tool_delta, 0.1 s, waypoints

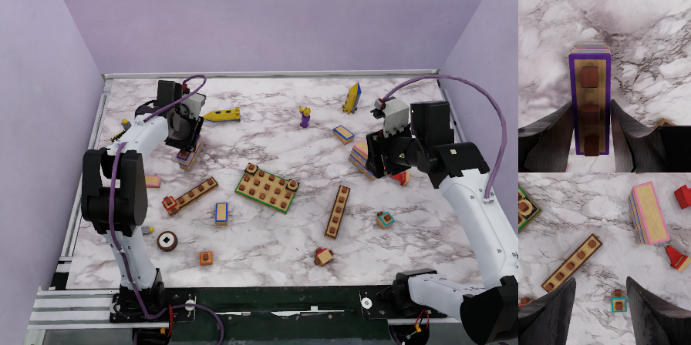R 280 737 456, -31 74 60, 90 2 43, 48. L -199 884 595, 18 87 46, 93 -1 -35, 31. Camera 944, 0 87 50, 100 0 0

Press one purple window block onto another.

R500500500500500500501 L502500498501500499518
